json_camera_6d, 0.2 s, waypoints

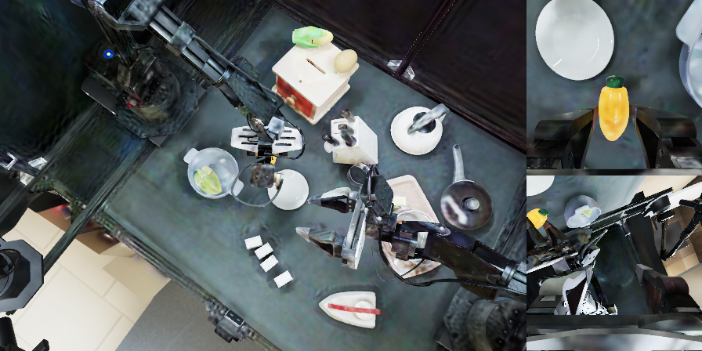R 89 75 660, -91 -17 36, -38 70 -61, 61. L 13 -53 868, 5 30 95, -100 -4 6, 32. Camera 875, 0 -25 -97
{"right": {"position": [0.089, 0.075, 0.660], "rotation": [0.149, 0.693, 0.705, -0.376, 0.699, -0.608], "gripper": 0.061}, "left": {"position": [0.013, -0.053, 0.868], "rotation": [-0.058, 0.953, -0.299, -0.997, -0.042, 0.061], "gripper": 0.032}}

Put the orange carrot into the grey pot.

{"right": {"position": [0.089, 0.075, 0.660], "rotation": [0.149, 0.693, 0.705, -0.377, 0.699, -0.608], "gripper": 0.061}, "left": {"position": [-0.018, -0.054, 0.825], "rotation": [0.135, 0.940, -0.313, -0.985, 0.162, 0.061], "gripper": 0.000}}
